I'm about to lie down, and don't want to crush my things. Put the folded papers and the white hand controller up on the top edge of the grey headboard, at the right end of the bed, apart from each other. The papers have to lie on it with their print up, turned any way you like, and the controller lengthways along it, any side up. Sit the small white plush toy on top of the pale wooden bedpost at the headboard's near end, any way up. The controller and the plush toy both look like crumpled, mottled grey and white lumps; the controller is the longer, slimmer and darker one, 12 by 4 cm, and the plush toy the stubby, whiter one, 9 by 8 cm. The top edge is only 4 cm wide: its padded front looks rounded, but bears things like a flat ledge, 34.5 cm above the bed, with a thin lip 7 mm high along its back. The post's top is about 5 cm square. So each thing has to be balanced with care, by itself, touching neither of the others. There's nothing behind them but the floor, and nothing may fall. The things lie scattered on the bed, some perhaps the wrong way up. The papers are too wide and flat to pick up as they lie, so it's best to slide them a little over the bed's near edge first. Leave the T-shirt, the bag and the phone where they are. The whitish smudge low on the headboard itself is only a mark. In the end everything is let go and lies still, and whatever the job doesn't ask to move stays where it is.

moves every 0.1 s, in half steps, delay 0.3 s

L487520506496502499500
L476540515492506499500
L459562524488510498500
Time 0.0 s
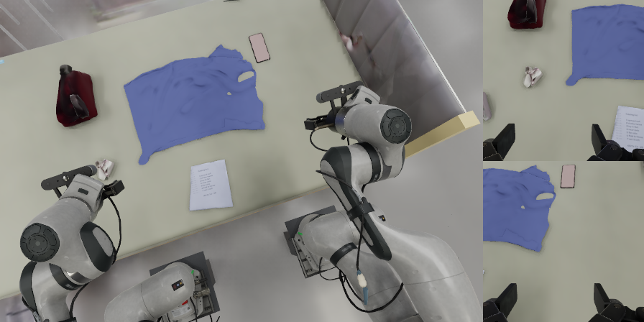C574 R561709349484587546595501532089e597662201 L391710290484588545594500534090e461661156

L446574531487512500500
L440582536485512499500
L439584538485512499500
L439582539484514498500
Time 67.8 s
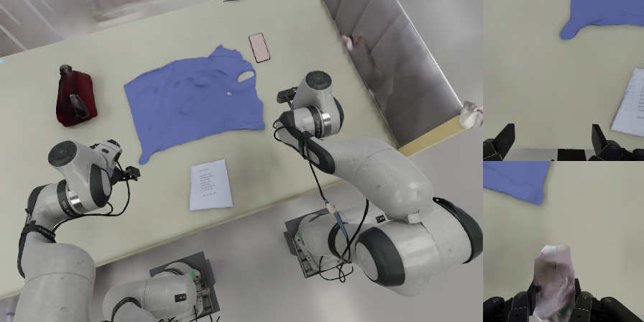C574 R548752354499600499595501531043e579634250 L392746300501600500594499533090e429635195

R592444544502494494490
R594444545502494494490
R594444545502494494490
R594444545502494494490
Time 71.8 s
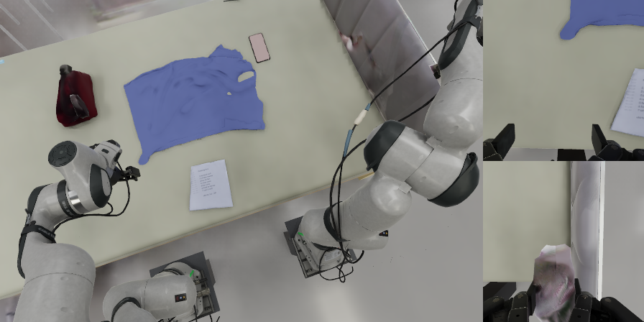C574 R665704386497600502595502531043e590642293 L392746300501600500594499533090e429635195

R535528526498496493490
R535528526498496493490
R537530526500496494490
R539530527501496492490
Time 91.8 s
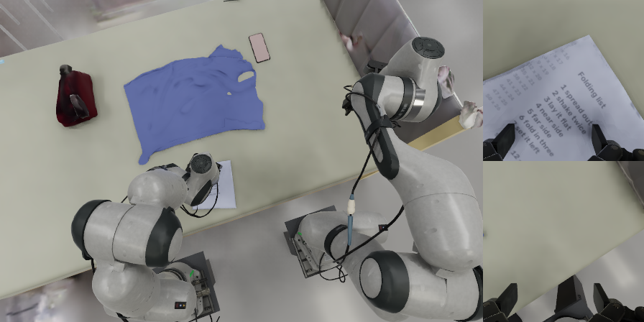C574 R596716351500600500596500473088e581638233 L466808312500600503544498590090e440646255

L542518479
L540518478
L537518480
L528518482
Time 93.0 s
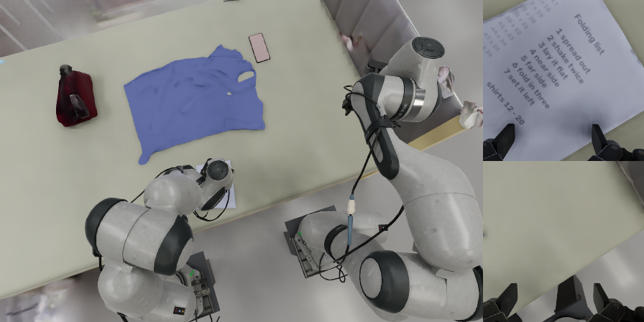C574 R596716351500600500596500473088e581638233 L479808307500600502544498590090e446646254

L507518492
L505518493
L505518493
L505518493
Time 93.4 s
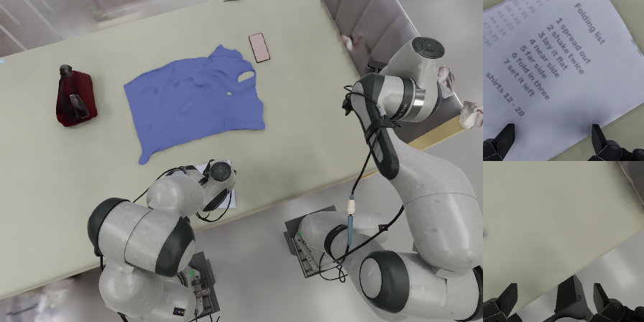C574 R596716351500600500596500473088e581638233 L481808306500600502544498590090e447646253

L505518493
L505518493
L505492493493504502500
L504466495490510503500
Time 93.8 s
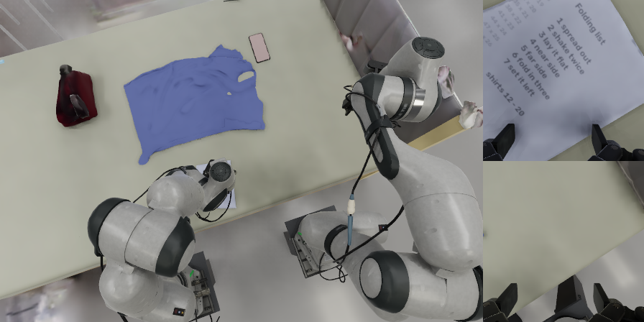C574 R596716351500600500596500473088e581638233 L481808306500600502544498590090e447646253

L496452511490524503500
L486438533491534501500
L471448556494544500500
L463466567496548499500
L461482571496552499500
L466494571494554498500
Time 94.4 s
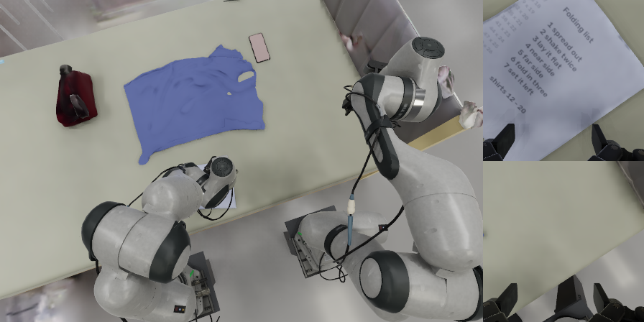C574 R596716351500600500596500473088e581638233 L481803308499600499554501584090e444645251

L470500572494556498500
L473506575492556497500
L471508579492556497500
L471510581494556498500
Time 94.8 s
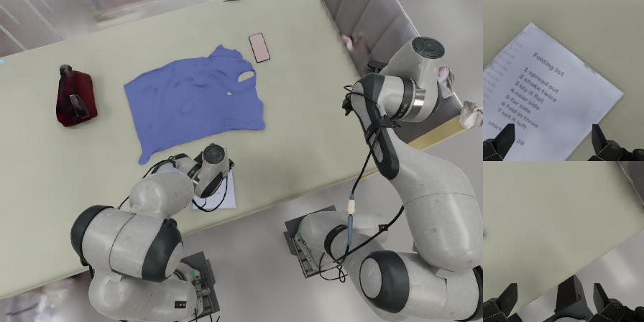C574 R596716351500600500596500473088e581638233 L474799317498600500573501569090e441644251

L470510583495556496500
L471510581495556496500
L474520578495554496500
L475532574494552498500
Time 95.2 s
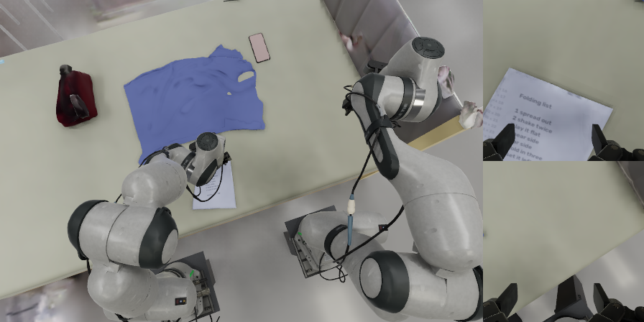C574 R596716351500600500596500473088e581638233 L468798328498600500588502547090e437646255

L487550553492536497500
L497560533492522497500
L504556518495512496500
L504548512495508496500
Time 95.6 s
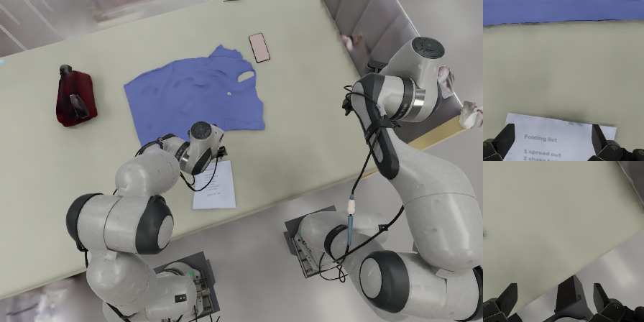C574 R596716351500600500596500473088e581638233 L462800337498600500597502524090e434650261

L503540516499506497500
L502534518501506498500
L502532518
L504526518
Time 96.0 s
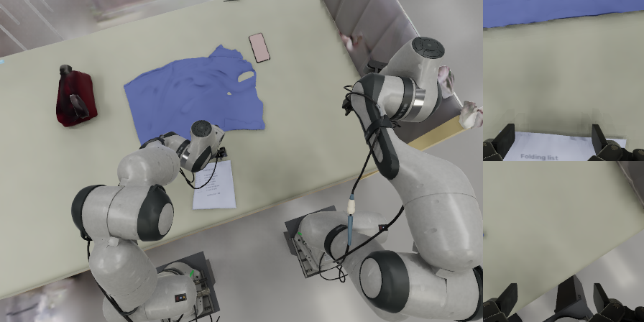C574 R596716351500600500596500473088e581638233 L462807338498600497598502518090e432655266

L506524517
L506524517
L506524517
L506528517
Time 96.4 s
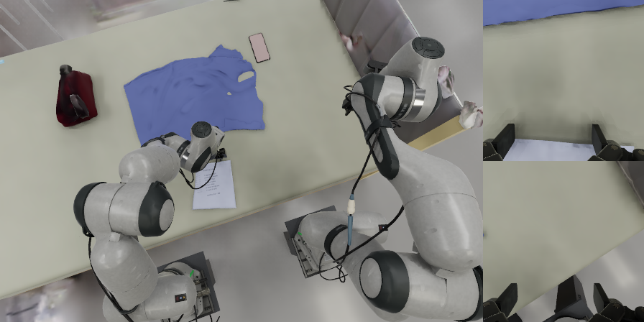C574 R596716351500600500596500473088e581638233 L462810338498600497599502517090e432657268

L505530515
L506534513
L506534513
L507534511
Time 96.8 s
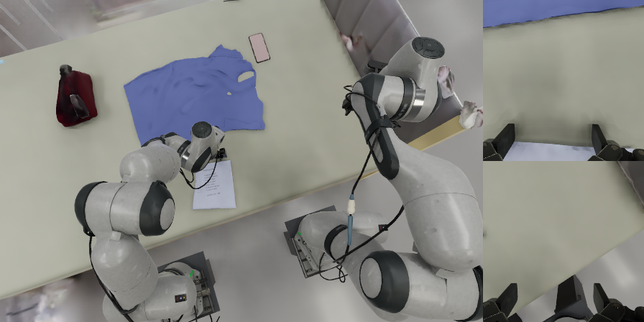C574 R596716351500600500596500473088e581638233 L462810339498600498599502516090e432657268

L505534510
L505534510
L505534510
L505534510
L505534510
L505534510
L509534505499500496500
L510530502502500494500
L512528496503500492500
L512522490503498492500
L509522480502494494500
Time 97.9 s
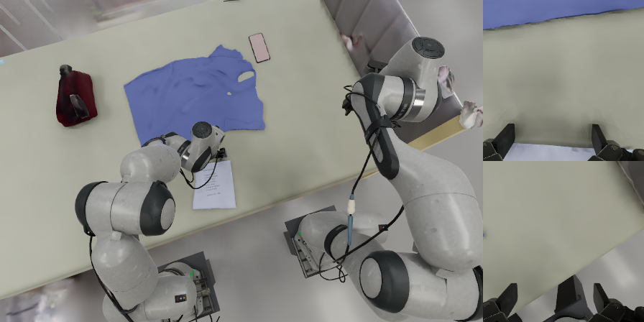C574 R596716351500600500596500473088e581638233 L462810339498600498599502516090e432657269

L507520469500492494500
L508514460499488496500
L506512453497486497500
L506512449497484497500
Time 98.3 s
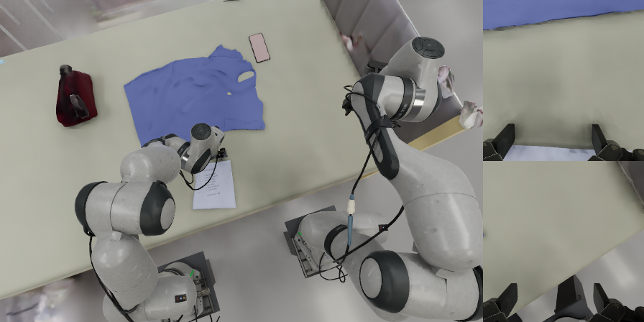C574 R596716351500600500596500473088e581638233 L462810340500600501599500517090e432657268

L507514447497484497500
L508518448497484497500
L508520448497484497500
L508518448497484497500
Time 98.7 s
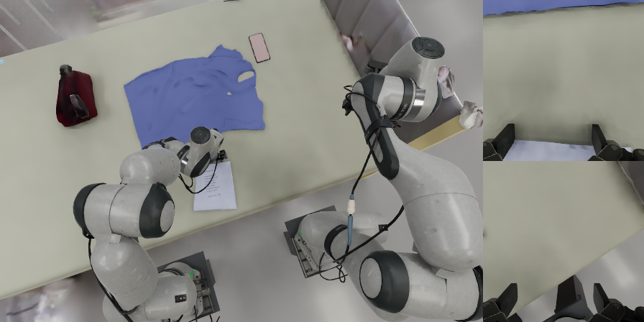C574 R596716351500600500596500473088e581638233 L462810336500600501598500522090e433656267

L509512446497482497500
L510516444497482497500
L510518444497482497500
L511522447497482497500
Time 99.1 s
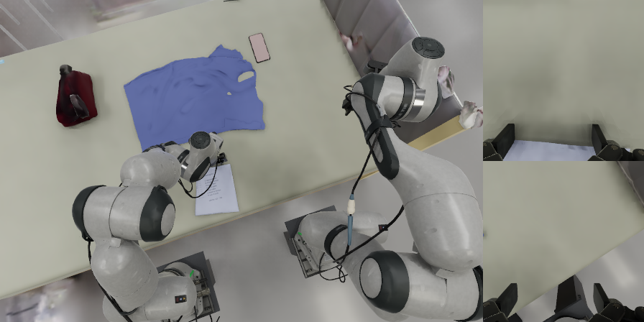C574 R596716351500600500596500473088e581638233 L463810332500600501596500527090e434654265

L511524447495482496500
L514528445495482496500
L515526442495480496500e513500500
L517528436495480496500
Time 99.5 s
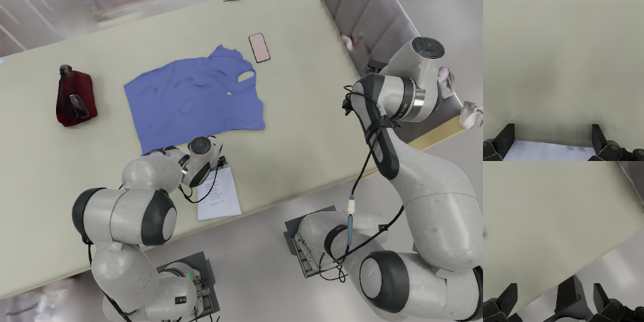C574 R596716351500600500596500473088e581638233 L463810328500600502594500533090e435653264

L519526430495480496500e518498496
L523528425495480496500
L527532427495484496500e525502501
L526534429495486496500e525504503
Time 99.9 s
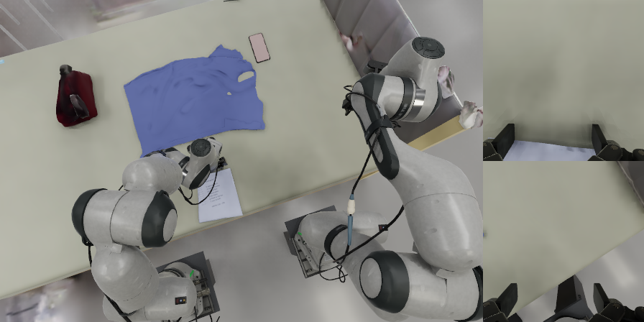C574 R596716351500600500596500473088e581638233 L463810326500600502593499537090e435652263

L527538433493488495500e525508507
L527534431495488496500
L531538426493486495500e526506505
L534540425493488495500e530508507
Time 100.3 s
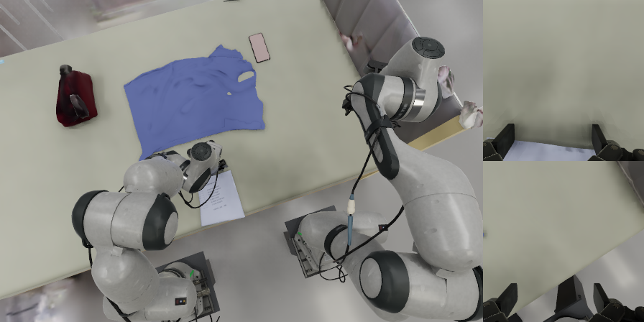C574 R596716351500600500596500473088e581638233 L464810324500600503591499541090e436651262

L531532433492490497500
L531532433493488495500e524506504
L531530439493490495500e524506504
L528526442493492495500e523508506
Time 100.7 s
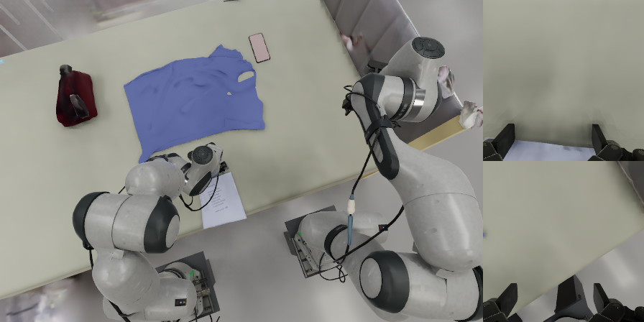C574 R596716351500600500596500473088e581638233 L465810321500600503590499543090e437650260

L529526444493492495500
L526526446493492495500e520510509
L500500500500500500500
L500500500
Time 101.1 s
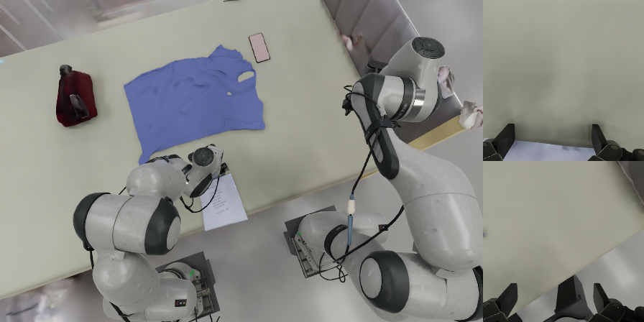C574 R596716351500600500596500473088e581638233 L466810319499600503590499544090e438650260

L496500505
L499500504
L501500504
L501500504e490502503
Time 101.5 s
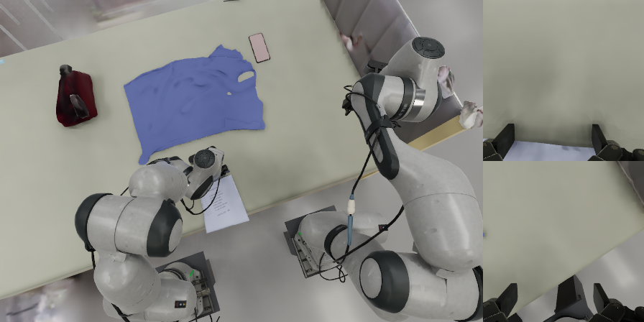C574 R596716351500600500596500473088e581638233 L466810317499600502589500545090e439649259

L501500504e490502503
L501500504
L501500504
L503500503
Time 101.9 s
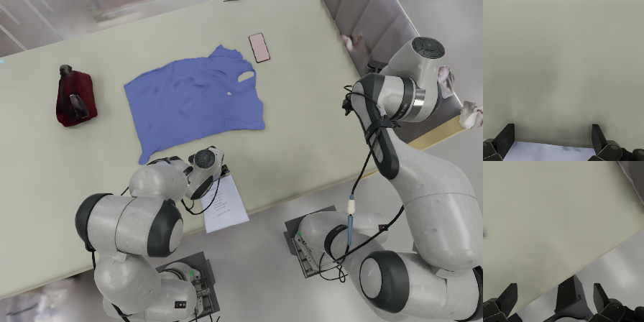C574 R596716351500600500596500473088e581638233 L466810317499600502590500544090e439649259

L503500503
L503500503
L504502501
hold
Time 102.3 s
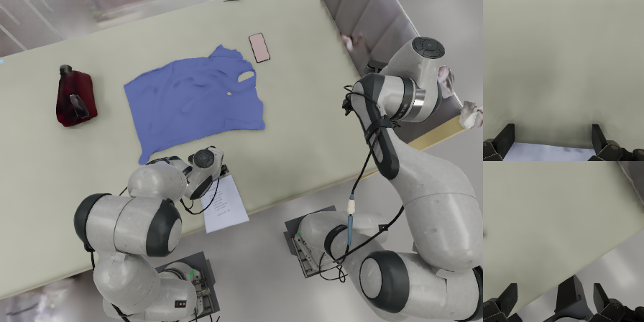C574 R596716351500600500596500473088e581638233 L465810317499600502590500544090e438649259

hold
hold
hold
hold
